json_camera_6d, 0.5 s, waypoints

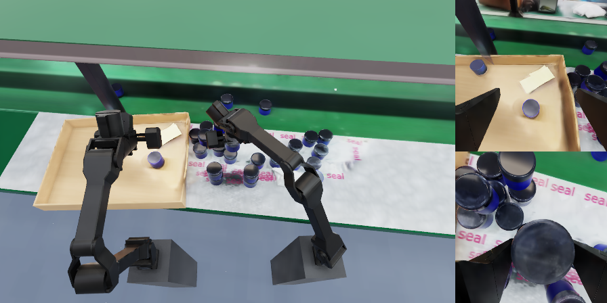R 18 -42 948, -2 13 99, 99 -15 4, 54. L -293 -59 808, -3 -34 94, 100 -5 1, 86. Camera 959, -2 -49 -87
{"right": {"position": [0.018, -0.042, 0.948], "rotation": [-0.153, -0.980, 0.125, 0.988, -0.150, 0.035], "gripper": 0.054}, "left": {"position": [-0.293, -0.059, 0.808], "rotation": [-0.038, -0.938, -0.344, 0.999, -0.045, 0.015], "gripper": 0.086}}

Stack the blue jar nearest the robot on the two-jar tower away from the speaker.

{"right": {"position": [-0.044, 0.024, 0.918], "rotation": [-0.381, -0.920, 0.097, 0.918, -0.364, 0.156], "gripper": 0.044}, "left": {"position": [-0.293, -0.059, 0.808], "rotation": [-0.036, -0.938, -0.344, 0.999, -0.043, 0.015], "gripper": 0.086}}
